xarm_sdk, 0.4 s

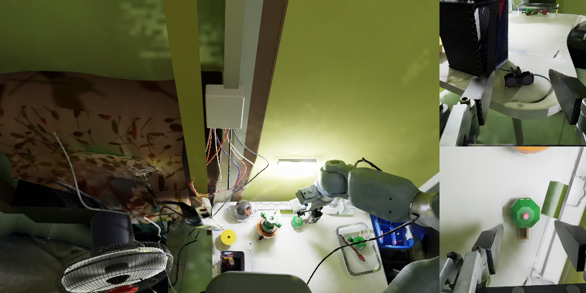R 435 -231 81, -4 13 -99, 94 34 1, 54. L 159 67 39, 50 -85 -15, -86 -50 0, 55. Camera 15 54 1300, 49 1 -87, 2 -100 0
right.set_servo_cartesian([434.6, -231.2, 81.1, 179.6, -7.5, 109.8])
right.set_gripper_position(455)
left.set_servo_cartesian([158.5, 67.3, 39.1, -178.5, -81.6, -61.1])
left.set_gripper_position(457)

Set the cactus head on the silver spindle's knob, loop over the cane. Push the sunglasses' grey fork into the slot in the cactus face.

right.set_servo_cartesian([433.0, -234.9, 75.8, 179.6, -8.1, 106.7])
right.set_gripper_position(460)
left.set_servo_cartesian([159.3, 69.4, 30.4, -177.7, -81.4, -61.8])
left.set_gripper_position(450)
